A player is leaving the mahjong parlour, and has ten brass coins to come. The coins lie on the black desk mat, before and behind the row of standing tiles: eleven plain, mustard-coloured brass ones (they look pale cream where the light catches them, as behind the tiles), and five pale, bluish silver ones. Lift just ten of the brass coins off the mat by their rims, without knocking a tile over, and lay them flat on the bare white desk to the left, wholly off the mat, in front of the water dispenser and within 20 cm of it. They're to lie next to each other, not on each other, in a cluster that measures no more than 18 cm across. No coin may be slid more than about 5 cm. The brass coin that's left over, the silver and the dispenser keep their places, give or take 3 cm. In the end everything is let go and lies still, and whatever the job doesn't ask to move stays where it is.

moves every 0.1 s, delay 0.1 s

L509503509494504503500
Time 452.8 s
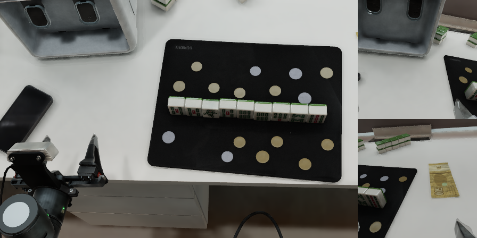C567 R567691313481524595598512516088 L429690321511522597598483493088

L518505518487507507500
L523499525487509509495
L522496527489508510495
L522500526488509509487
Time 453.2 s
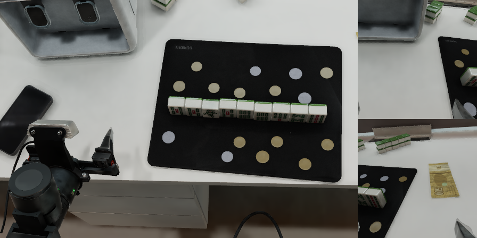C567 R567691313481524595598512516088 L436693327517542589598489486085

L522502525487509509489
L523503525486510510485
L523505523484510510490
L523507522483509510486
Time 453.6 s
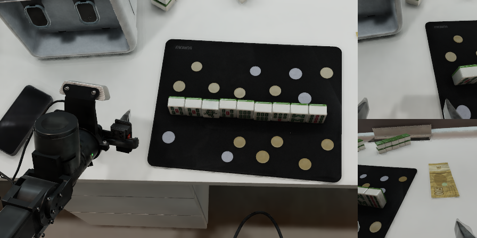C567 R567691313481524595598512516088 L446694336522560577597497475067

L523508521483509510490
L522509520483510510485
L521509519483510510489
L522508518482510510487
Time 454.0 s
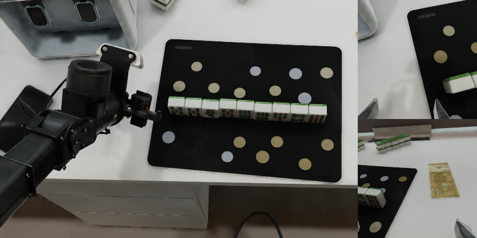C567 R567691313481524595598512516088 L454696345521576562594502465051

L522508518482510510491
L521509517482511510495
L521509516482511510500
L522509515481511510500
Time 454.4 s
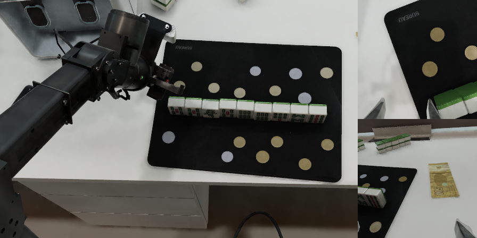C567 R567691313481524595598512516088 L464699356517591539587505452038

L521509514481511510500
L519512512480510510500
L518514511480510510500
L510509501486507507500
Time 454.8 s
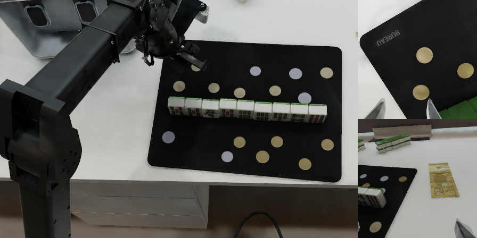C567 R567691313481524595598512516088 L474703365509598517580503440038

L506510497489506506500
L508508504490506505500
L509513504490506505500
L503509495491504504500
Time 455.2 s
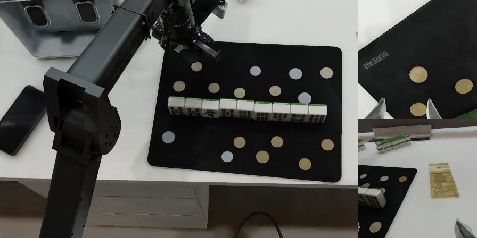C567 R567691313481524595598512516088 L479707370503600505575501434038

L500506493495502503500
L500505496
L502507499
L502508499
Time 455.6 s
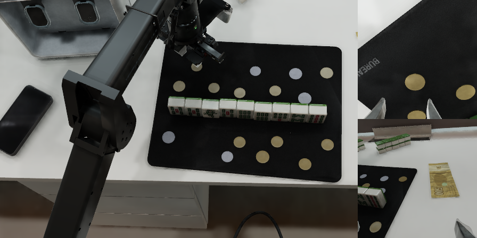C567 R567691313481524595598512516088 L479710369501600500574499433038

L502506499
L502505499
L502506499
L501505499
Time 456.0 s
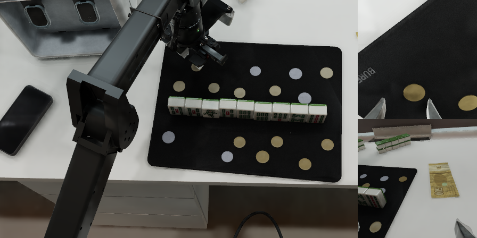C567 R567691313481524595598512516088 L480714370500600500574499433038

L500503498
L500499498
L500498497
L499498497
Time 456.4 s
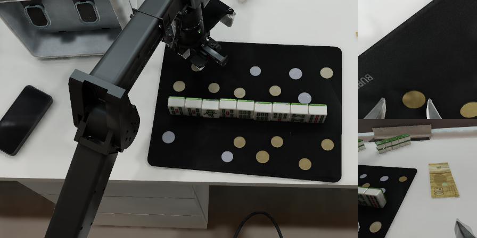C567 R567691313481524595598512516088 L480715371500600500574499433038

L499499496
L500499497
L500498498
L500498500
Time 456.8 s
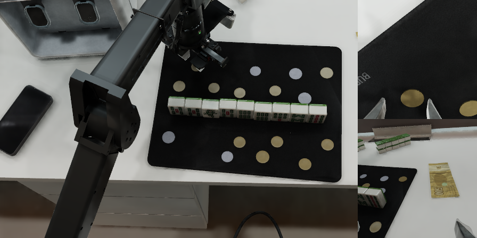C567 R567691313481524595598512516088 L480715370500600499574499432038

hold
hold
hold
hold
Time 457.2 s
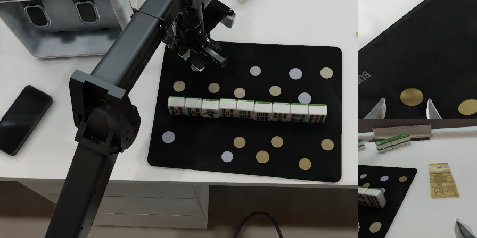C567 R567691313481524595598512516088 L480715370500600499574499432038

L502502499
L503505498
L504505499
L504503501
L503504502
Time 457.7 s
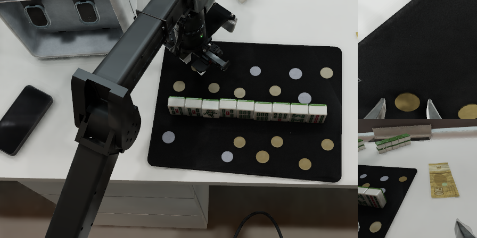C567 R567691313481524595598512516088 L481717369499600498573499432038

L502505502
L502504502
L502503502
L502503502
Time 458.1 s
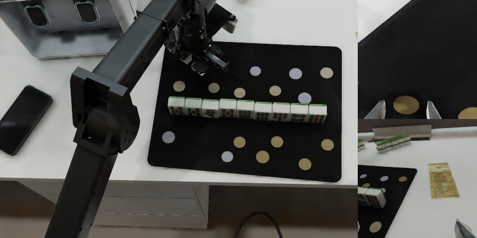C567 R567691313481524595598512516088 L481718369499600498573500432038

L502503502
L502503502
L502503502
L502503502
L502503502
L502503502
L502503502500500499473
L502503502500500499473
L503503499499500498486
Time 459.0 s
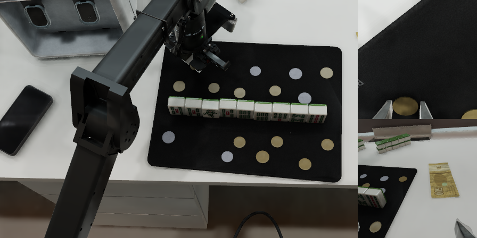C567 R567691313481524595598512516088 L481718370499600500574501432023

L502502498499500499490
L502502499499500499490
L502502498499500499490
L502502498
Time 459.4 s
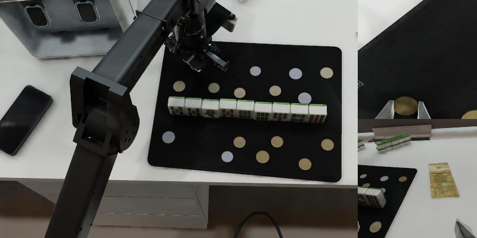C567 R567691313481524595598512516088 L481718370499600500574501432022

L502502498
L502502498
L502502498
L502502498
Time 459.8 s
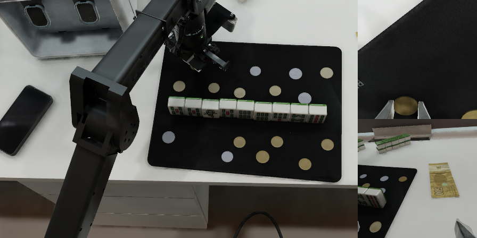C567 R567691313481524595598512516088 L481718370499600500574501432022

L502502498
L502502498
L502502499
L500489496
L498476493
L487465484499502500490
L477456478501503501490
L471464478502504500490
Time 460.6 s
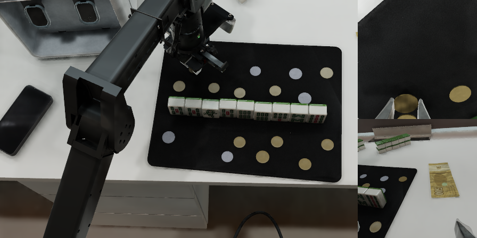C567 R567691313481524595598512516088 L480714366500600496573498432021

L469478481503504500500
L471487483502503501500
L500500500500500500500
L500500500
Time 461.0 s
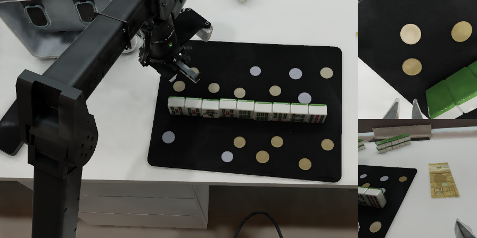C567 R567691313481524595598512516088 L470705358501600497571497429012

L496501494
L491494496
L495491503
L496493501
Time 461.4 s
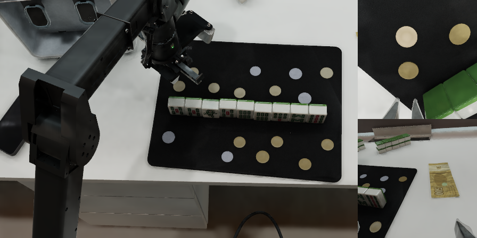C567 R567691313481524595598512516088 L470707357502600495571495430012

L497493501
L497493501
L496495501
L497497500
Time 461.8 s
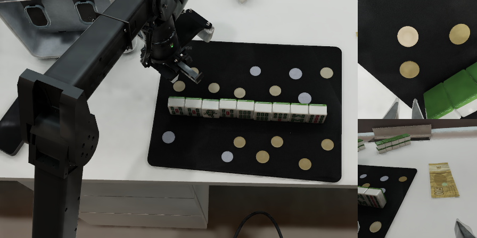C567 R567691313481524595598512516088 L470706357502600496571496430012

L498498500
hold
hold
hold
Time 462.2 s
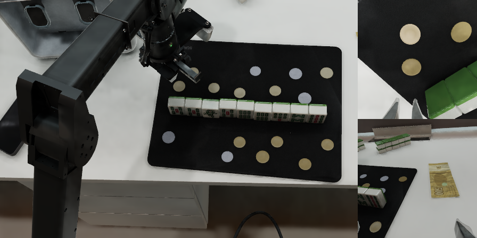C567 R567691313481524595598512516088 L469705357501600496571497430012

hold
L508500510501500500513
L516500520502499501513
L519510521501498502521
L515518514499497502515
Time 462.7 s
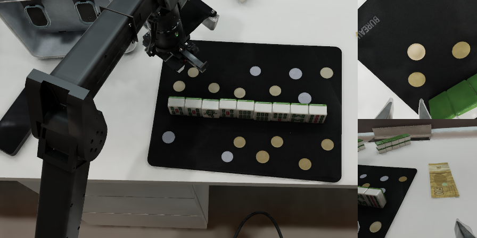C567 R567691313481524595598512516088 L474704363501600500571499430027

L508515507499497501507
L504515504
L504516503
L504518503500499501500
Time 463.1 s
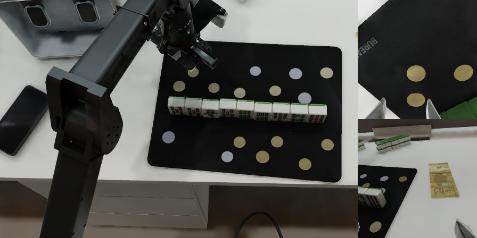C567 R567691313481524595598512516088 L476708366500600500573500431037

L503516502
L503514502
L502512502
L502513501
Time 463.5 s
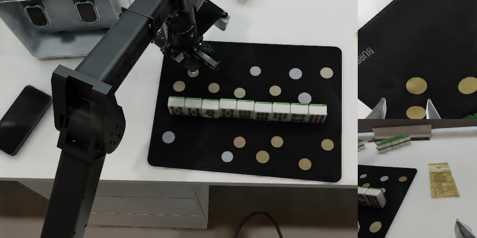C567 R567691313481524595598512516088 L477712367500600500573501432037

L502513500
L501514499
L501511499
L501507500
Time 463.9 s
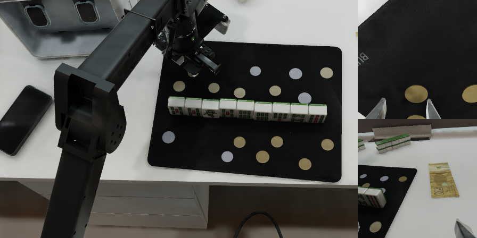C567 R567691313481524595598512516088 L477715367499600500573500432037

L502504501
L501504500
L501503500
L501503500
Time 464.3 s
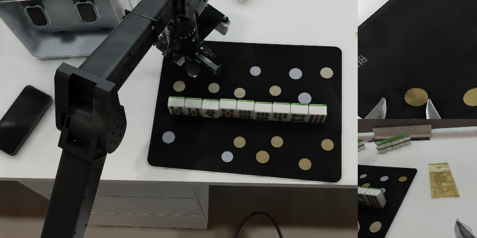C567 R567691313481524595598512516088 L477716367499600500573501432037

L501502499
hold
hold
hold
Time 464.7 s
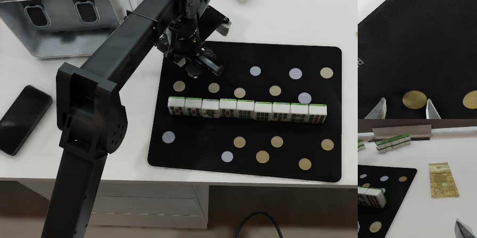C567 R567691313481524595598512516088 L478716367499600500573500432037

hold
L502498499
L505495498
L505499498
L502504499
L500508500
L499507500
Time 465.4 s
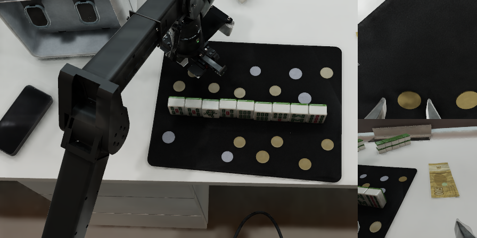C567 R567691313481524595598512516088 L479716366499600500573501432037

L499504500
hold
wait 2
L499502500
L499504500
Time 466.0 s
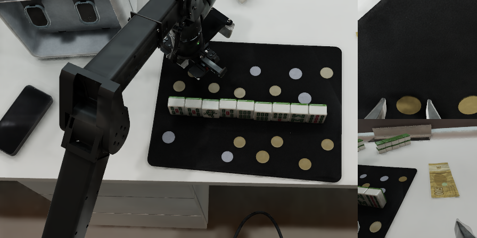C567 R567691313481524595598512516088 L479717366499600500573501432037

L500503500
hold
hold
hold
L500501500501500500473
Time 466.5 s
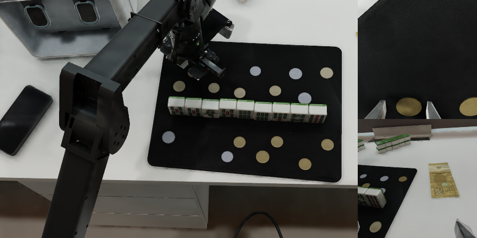C567 R567691313481524595598512516088 L479718366499600500573501432037

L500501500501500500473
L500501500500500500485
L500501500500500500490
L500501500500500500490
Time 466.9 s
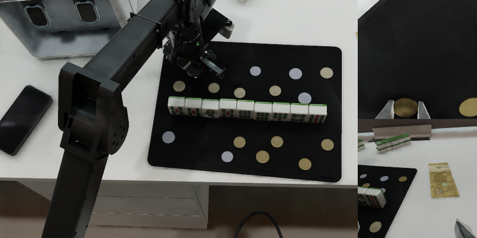C567 R567691313481524595598512516088 L479718366499600501573501432022

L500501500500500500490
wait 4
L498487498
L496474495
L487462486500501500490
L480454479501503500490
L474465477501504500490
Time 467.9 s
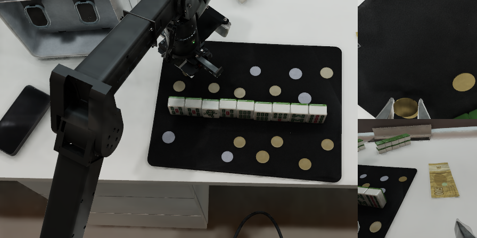C567 R567691313481524595598512516088 L476710363499600500573501431022

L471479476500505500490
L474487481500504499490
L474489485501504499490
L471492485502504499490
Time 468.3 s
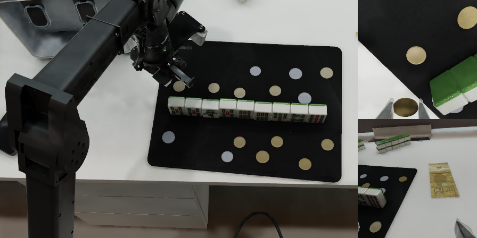C567 R567691313481524595598512516088 L465703355498600499570500429022

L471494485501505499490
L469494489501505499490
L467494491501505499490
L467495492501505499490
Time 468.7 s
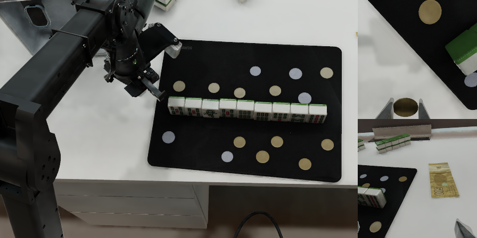C567 R567691313481524595598512516088 L454703350498600499568500426022

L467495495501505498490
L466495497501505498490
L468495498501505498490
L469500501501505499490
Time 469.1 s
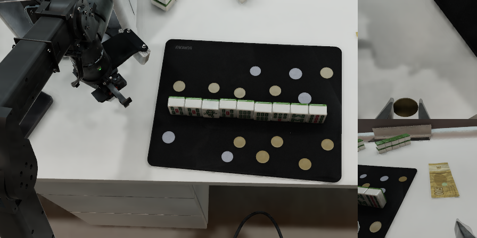C567 R567691313481524595598512516088 L438703348499600499564500424022

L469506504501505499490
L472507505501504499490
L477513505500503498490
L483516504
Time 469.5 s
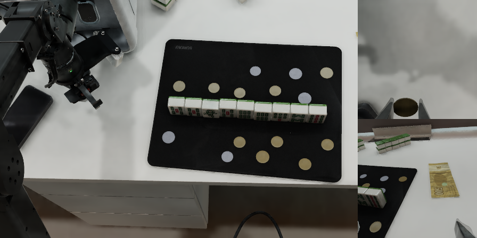C567 R567691313481524595598512516088 L425705350499600500562501422022

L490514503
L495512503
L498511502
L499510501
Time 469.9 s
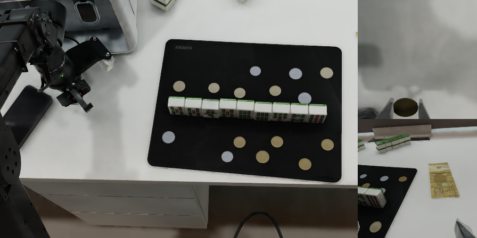C567 R567691313481524595598512516088 L421711351499600500561500421022

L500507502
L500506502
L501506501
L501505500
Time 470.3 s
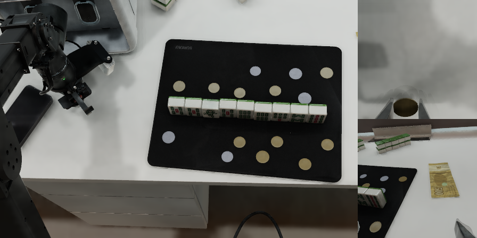C567 R567691313481524595598512516088 L420715352500600500561500421022

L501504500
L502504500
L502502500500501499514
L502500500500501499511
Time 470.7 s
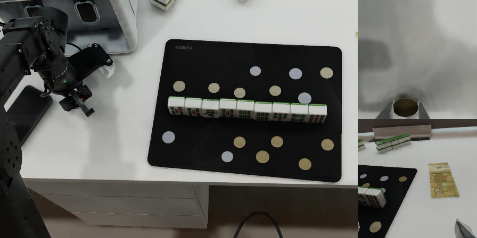C567 R567691313481524595598512516088 L420718352500600500561500421023

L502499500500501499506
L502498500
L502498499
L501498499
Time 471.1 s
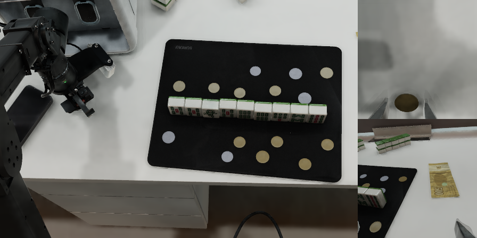C567 R567691313481524595598512516088 L420718352500600500561500421031

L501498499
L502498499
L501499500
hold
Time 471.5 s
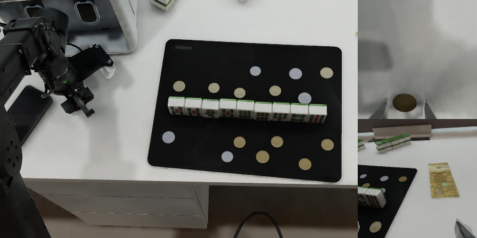C567 R567691313481524595598512516088 L420718351500600500560500420031

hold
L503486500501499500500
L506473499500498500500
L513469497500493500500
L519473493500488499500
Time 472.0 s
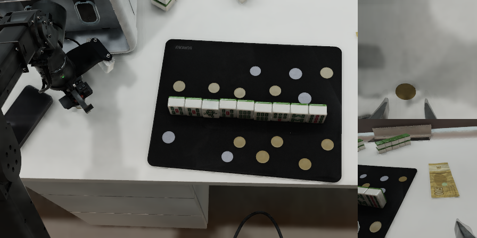C567 R567691313481524595598512516088 L421711352500600501562500421031

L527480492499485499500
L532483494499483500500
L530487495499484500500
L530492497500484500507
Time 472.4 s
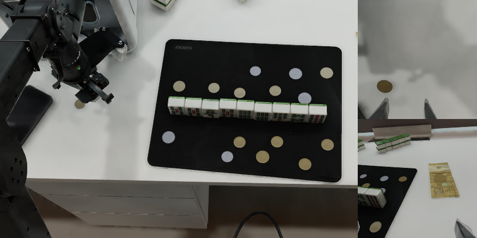C567 R567691313481524595598512516088 L430704349501600500572499431031

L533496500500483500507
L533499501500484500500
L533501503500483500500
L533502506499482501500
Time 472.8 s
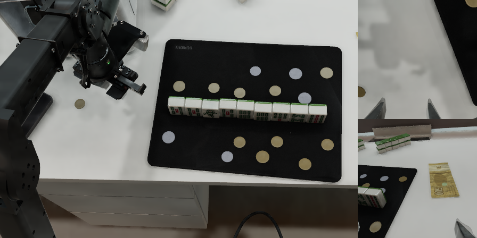C567 R567691313481524595598512516088 L445701348501600501585499447037

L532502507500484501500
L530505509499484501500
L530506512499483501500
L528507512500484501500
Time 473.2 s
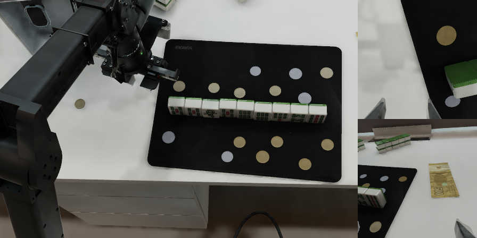C567 R567691313481524595598512516088 L458702351501600500593499464037

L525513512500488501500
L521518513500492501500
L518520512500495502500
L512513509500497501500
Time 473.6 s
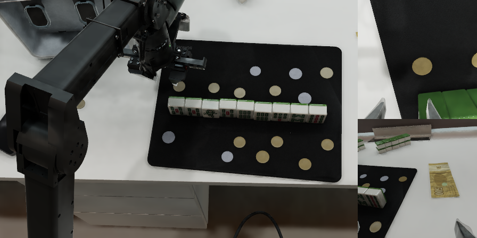C567 R567691313481524595598512516088 L469707355501600500597499476037

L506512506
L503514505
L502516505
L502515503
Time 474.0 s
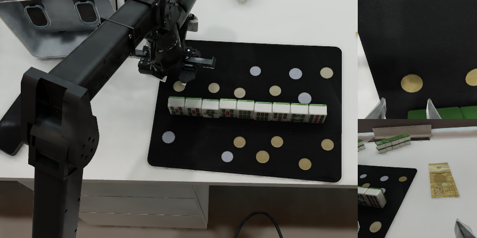C567 R567691313481524595598512516088 L472711357501600500597499477037

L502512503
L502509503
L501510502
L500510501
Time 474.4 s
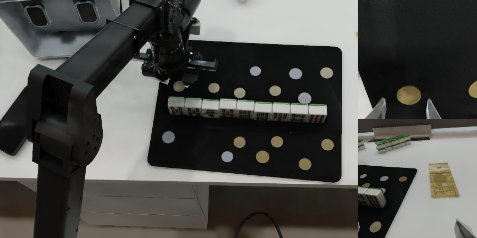C567 R567691313481524595598512516088 L472715358501600500597499478037

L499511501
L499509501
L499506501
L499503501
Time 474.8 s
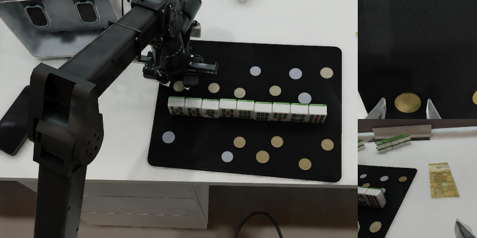C567 R567691313481524595598512516088 L472717358501600500597499478037

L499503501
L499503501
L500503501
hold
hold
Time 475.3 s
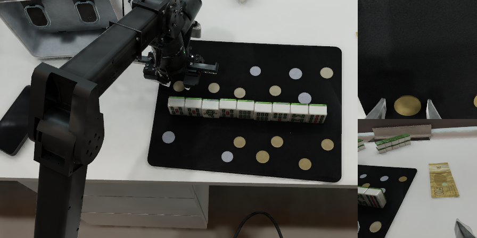C567 R567691313481524595598512516088 L472717358501600500598499478037

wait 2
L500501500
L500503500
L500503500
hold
